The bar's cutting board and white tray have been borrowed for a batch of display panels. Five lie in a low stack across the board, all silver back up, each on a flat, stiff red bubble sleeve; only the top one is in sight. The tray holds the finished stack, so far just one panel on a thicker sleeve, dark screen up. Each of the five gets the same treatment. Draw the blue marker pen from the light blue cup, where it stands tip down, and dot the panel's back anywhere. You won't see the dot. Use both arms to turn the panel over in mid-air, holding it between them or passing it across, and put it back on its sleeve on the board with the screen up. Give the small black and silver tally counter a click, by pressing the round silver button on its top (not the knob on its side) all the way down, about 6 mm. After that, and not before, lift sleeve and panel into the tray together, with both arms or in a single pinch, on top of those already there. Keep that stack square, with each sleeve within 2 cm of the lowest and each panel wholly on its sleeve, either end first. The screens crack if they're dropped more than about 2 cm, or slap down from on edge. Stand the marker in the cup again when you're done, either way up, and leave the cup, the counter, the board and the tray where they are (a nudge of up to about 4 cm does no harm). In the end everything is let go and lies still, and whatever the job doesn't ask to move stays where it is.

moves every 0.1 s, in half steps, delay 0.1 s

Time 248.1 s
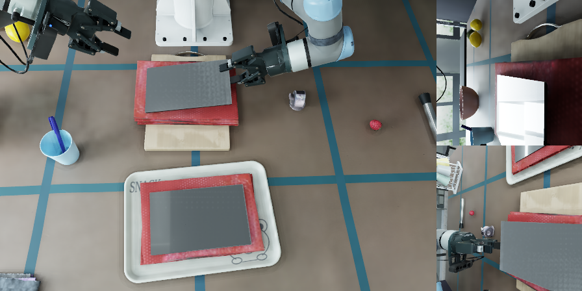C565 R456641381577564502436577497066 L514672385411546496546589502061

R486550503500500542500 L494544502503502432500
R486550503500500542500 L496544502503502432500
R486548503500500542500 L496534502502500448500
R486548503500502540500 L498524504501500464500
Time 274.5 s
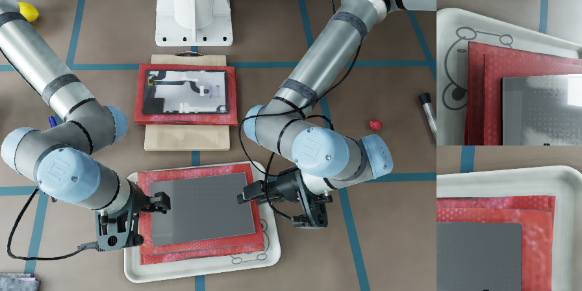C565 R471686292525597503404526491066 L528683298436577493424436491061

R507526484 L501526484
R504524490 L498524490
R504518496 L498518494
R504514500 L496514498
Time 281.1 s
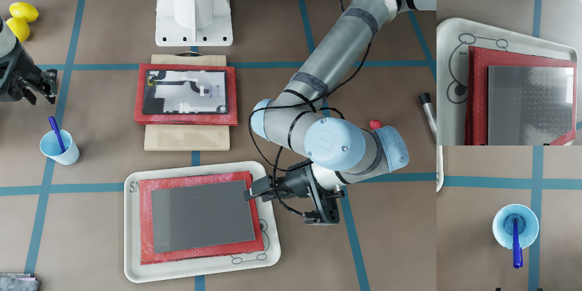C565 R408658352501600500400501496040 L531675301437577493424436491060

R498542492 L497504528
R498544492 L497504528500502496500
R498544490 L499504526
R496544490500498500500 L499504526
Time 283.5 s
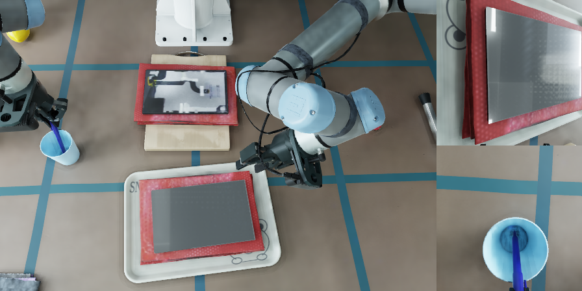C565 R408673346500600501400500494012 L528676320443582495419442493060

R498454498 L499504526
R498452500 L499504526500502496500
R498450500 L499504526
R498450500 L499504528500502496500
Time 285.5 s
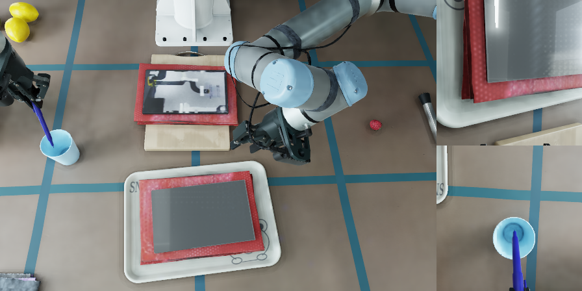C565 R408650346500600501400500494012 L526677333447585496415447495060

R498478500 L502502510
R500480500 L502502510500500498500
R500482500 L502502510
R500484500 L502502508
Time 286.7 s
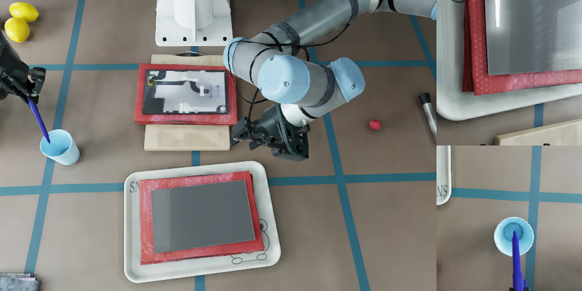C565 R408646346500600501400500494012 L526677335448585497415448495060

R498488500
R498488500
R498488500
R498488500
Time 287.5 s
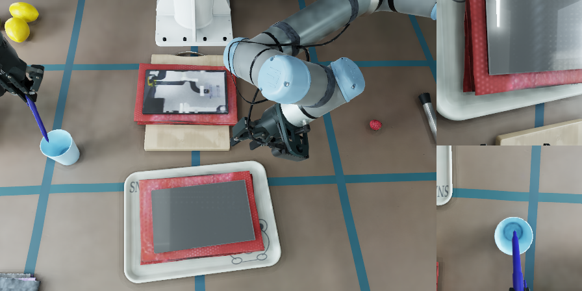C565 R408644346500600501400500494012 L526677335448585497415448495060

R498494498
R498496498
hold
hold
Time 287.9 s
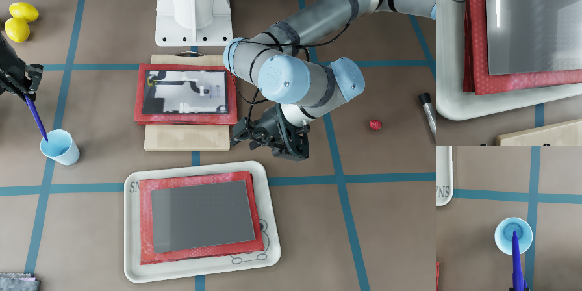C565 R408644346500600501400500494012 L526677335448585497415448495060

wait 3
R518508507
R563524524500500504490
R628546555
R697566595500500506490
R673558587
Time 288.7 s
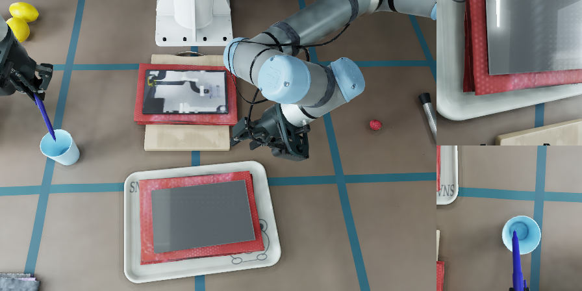C565 R417647350499600500400499494012 L526677335448585497415448495060

R712564620
R734562653500502500490
R691550629
R700544652500504498490
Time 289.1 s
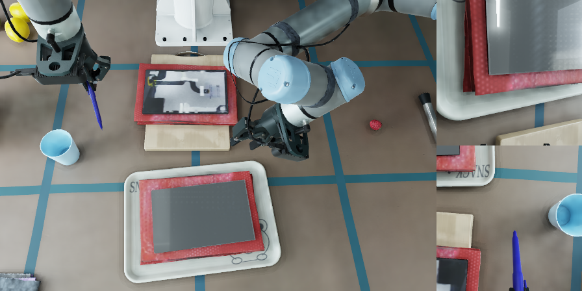C565 R443654364498600500400498494012 L526677335448585497415448495060

R684534653500504496490
R657526636
R612516602
R570510567
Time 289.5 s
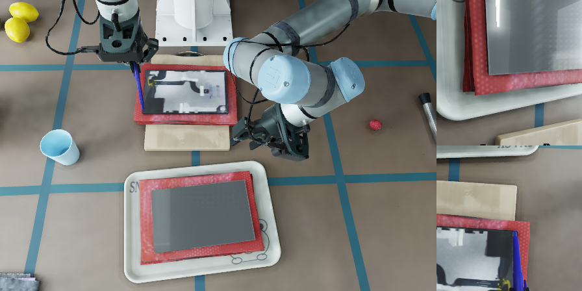C565 R463658381500600500400500495012 L526677335448585497415448495060

R537506537
R517504519
R508504510
R504502504
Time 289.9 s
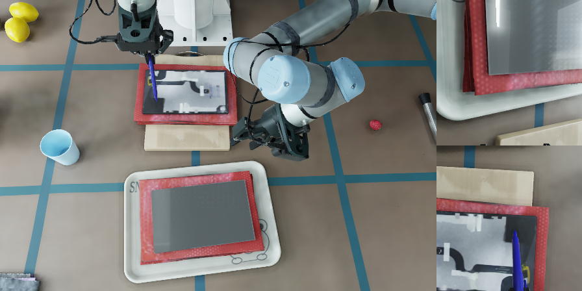C565 R468658385500600500400500496012 L526677335448585497415448495060

hold
hold
hold
R496500498
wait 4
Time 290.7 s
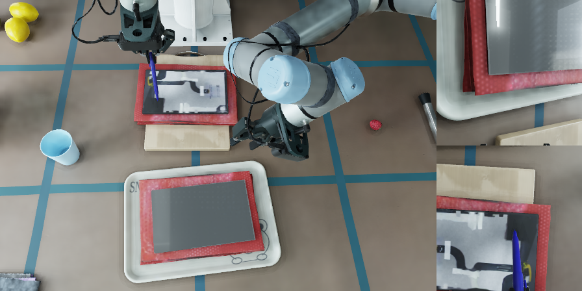C565 R468659385500600500400500496012 L526677335448585497415448495060

hold
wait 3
R502506500
R502514500
R502520500
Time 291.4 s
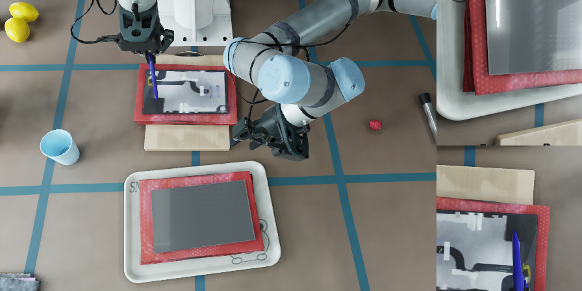C565 R468659385500600500400500496012 L526677335448585497415448495060

R500526500
R500528502
R500526504
R500524504
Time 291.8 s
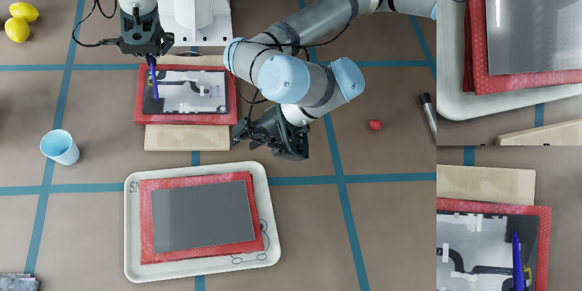C565 R468661385500600500400500496012 L526677335448585497415448495060

R500522504
R500516502
R500512502
R500508502
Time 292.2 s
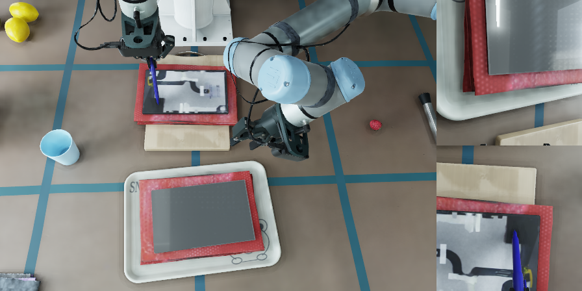C565 R468663385500600500400500496012 L526677335448585497415448495060

R500506502
R500494502
R500484504
R498472504
R500462502
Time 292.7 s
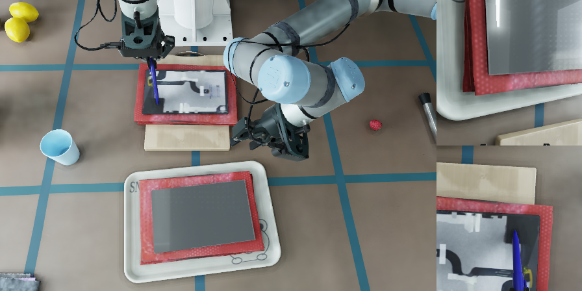C565 R468662385500600500400500496012 L526677335448585497415448495060

R500456500
R500456500
R500466500
R502476500
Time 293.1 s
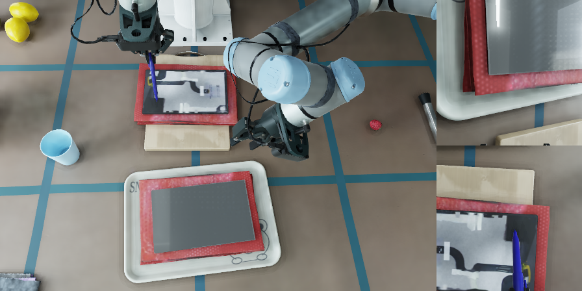C565 R468657385500600500400500496012 L526677335448585497415448495060

R502486500
R502492500
hold
hold
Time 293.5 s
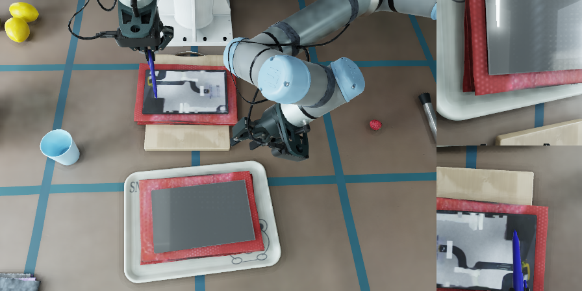C565 R468656385500600500400500496012 L526677335448585497415448495060

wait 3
R485500485
R442500446502500504490
R382496393504498506490
R314486343508498508490
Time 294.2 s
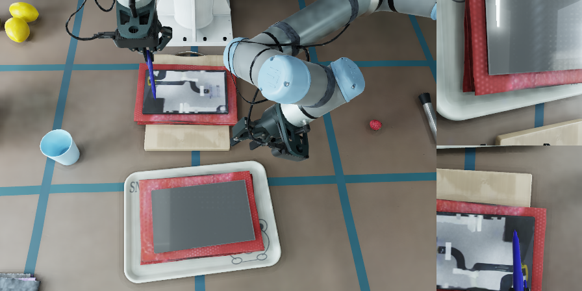C565 R464655382499600500400499496012 L526677335448585497415448495060

R335486364508498506490
R294472344510500504490
R268458343510500500490
R311462377508502500490
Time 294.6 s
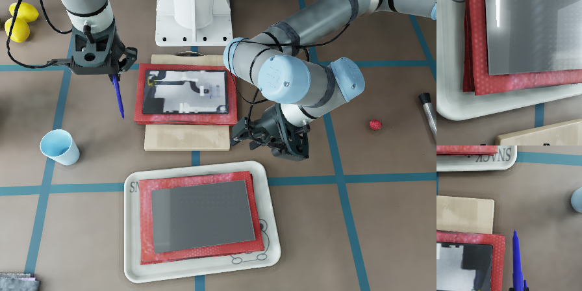C565 R442653363496600504400497495012 L526677335448585497415448495060

R296452380508502496490
R308450399506502494490
R335454418506502492490
R380466443504502494490
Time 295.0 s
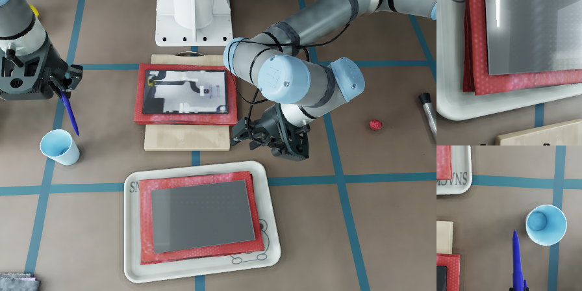C565 R418647349498600507400498495012 L526677335448585497415448495060

R425480467
R459490482
R480498491
R490500496
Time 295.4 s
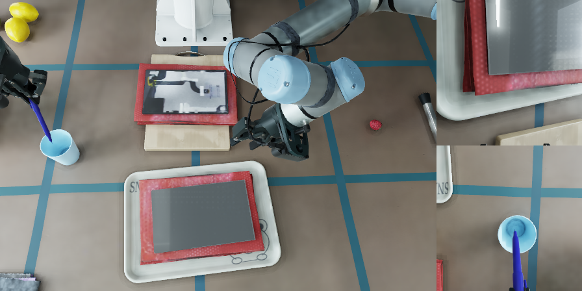C565 R409644345500600508400500496012 L526677335448585497415448495060

R494502498
R496502500
hold
hold
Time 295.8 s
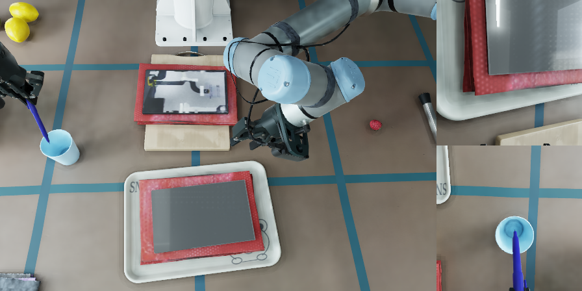C565 R409644344500600508400500496012 L526677335448585497415448495060

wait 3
R502512500 L498500504
R502522500 L498500510500500498500
R502534500 L497500514
R502542500 L495500518
R500544500 L495502522500502496500
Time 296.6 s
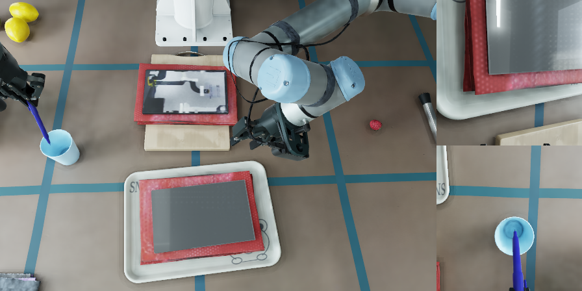C565 R409647344500600508400500496012 L525677335449586496414448495060

R500546500 L495502522
R500546500 L497504524
R500548500 L495504524
R502548502 L495504524
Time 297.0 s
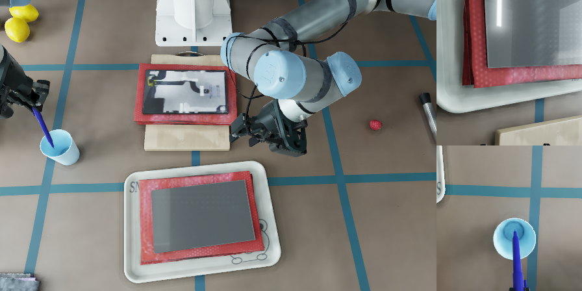C565 R408652344500600508400500496012 L525677338450586497414450495060

R502548502 L497504524500502498500
R502548502 L497504524
R500548502 L497502524500502496500
R500548502 L495502524
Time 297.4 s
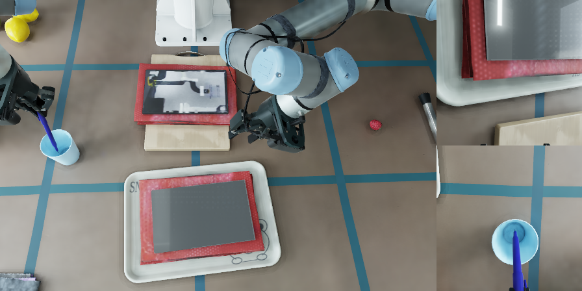C565 R409658344500600508400500496012 L525677340450587497413450496060

R500548502 L495502524
R500548502 L495504524
R500546502 L495504524502500496500
R502546502 L497504524
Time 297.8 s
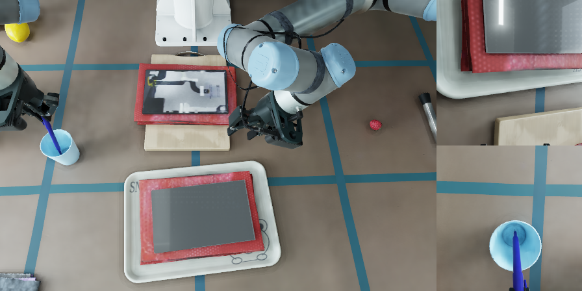C565 R408663344500600508400500496012 L524677343451587497413451496060

R502546500 L497504524
R502542500 L495502524
R500538500 L495502524500502498500
R500532502 L497502524
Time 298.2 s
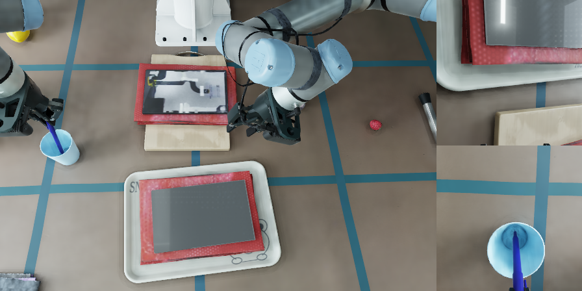C565 R409668344500600508400500496012 L524677345452588498412452495060

R500528502 L497502524
R500522502500500500540 L497504524500502496500
R502516502500500500540 L495504524
R502510502500500500540 L495504524
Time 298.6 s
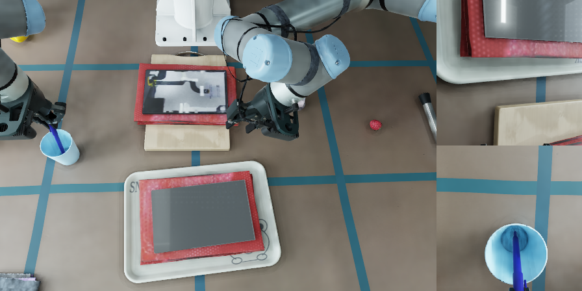C565 R408671344500600508400500496012 L523677347453588498412453496060

R502506502500500500540 L495502524
R500504502500500500540 L495502522
R500502502500500500540 L497502522500502498500
R500492502500500500529 L497504524
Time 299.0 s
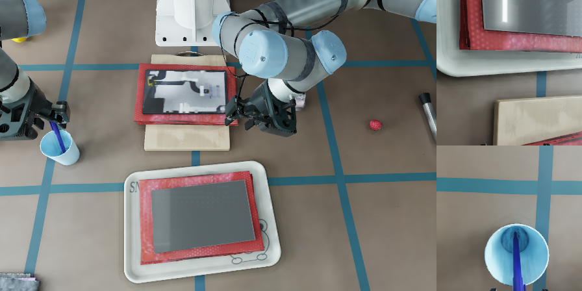C565 R409672344500600508400500496052 L523677350454589498411454496060

R500480500500500500529 L497504524
R500468500500500500522 L497504524500502496500
R500460500500500500509 L495502524
R500454498 L495502524
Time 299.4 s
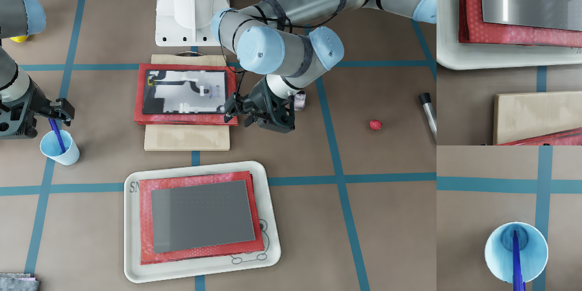C565 R408670345500600508400500496080 L522677352455589498411455497060

R502454498 L495502522
R502462498 L495502518
R502464498 L497502518
R502466496 L497504518500500498500
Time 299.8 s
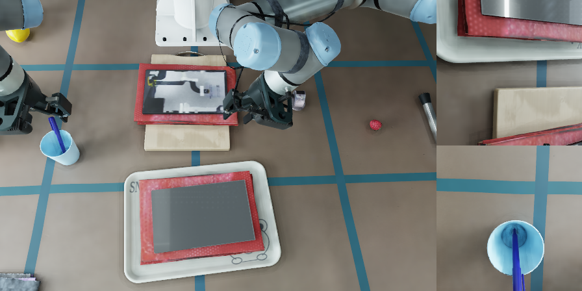C565 R408666345499600508400500496080 L522677354456590498410456497060

R500468496 L497502516
R500468496 L497502516
R500468498 L497502516500502498500
R500470498 L497502514
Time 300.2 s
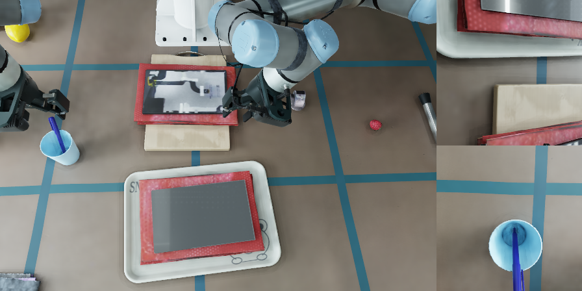C565 R408663344499600508400500496080 L522677356456590498410456497060

R500472498 L499504514
R500474498 L500504512
R502476498 L500504512
R502478498 L500502512502500498500
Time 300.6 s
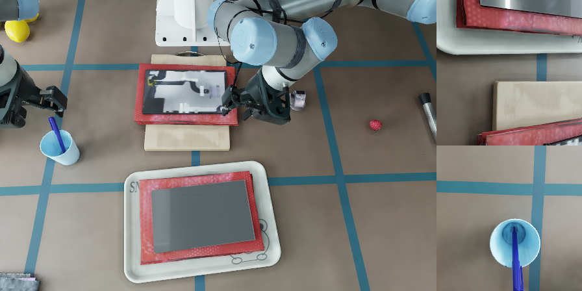C565 R408660345499600508400500496080 L521677357457590499410457498060

R502480498 L498502512
R500480498 L498502510
R500482498 L498502510
R500484498 L496500508
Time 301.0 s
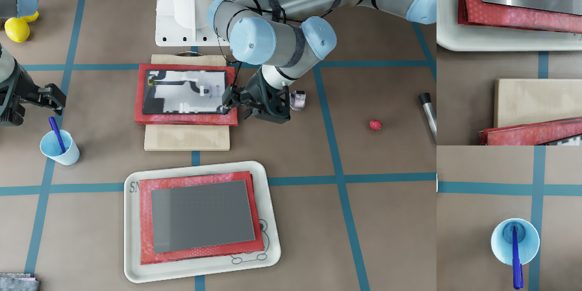C565 R408658345499600508400500496080 L522678358457590499410457497060

R500486498 L496500506
R500486498 L496500506
R500486498 L496500504
R500486498 L496500504
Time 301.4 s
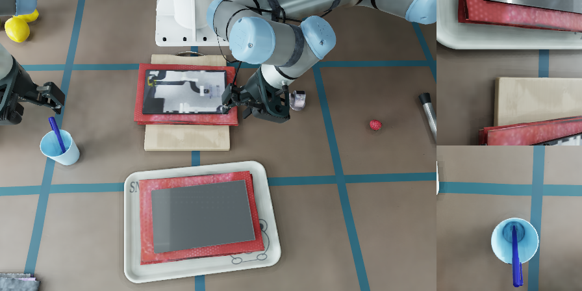C565 R408657345499600508400500496080 L522678358457590499410457497060

R502486498
R502486496
R502486496
R500486496
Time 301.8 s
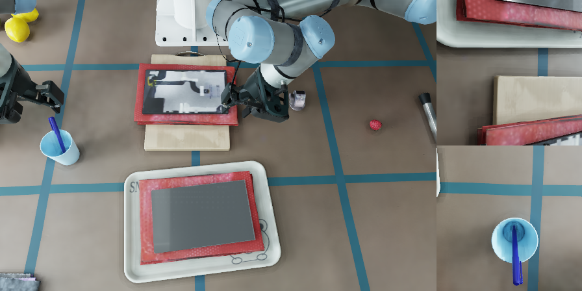C565 R409656345499600508400500496080 L521678359457590499410457497060

R500486498
R500486498
R500488498
R500490498
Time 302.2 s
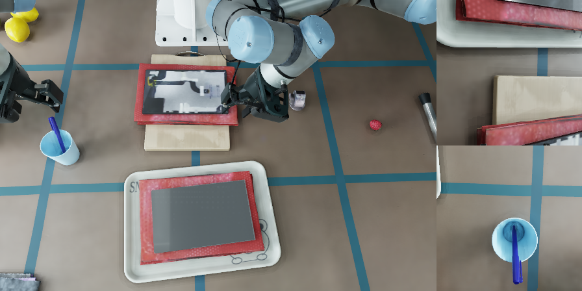C565 R408655344499600508400500496080 L521678359457590499410457497060

R500492498
R500494498
R502494498
R502496498
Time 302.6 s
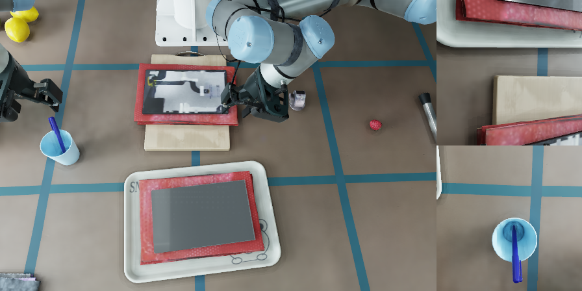C565 R408654344500600508400500496080 L521678359457590499410457497060

hold
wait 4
R514510507
R553536522496498500500
R610570548494498498500
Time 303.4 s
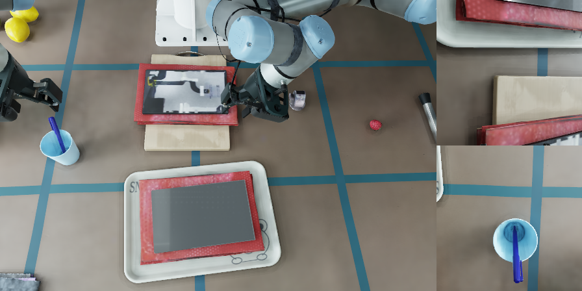C565 R410654344500600508400500496080 L521678359457590499410457497060

R677604583490496494500
R732626623488498488500
R696604607490498488500
R715604638491502482500
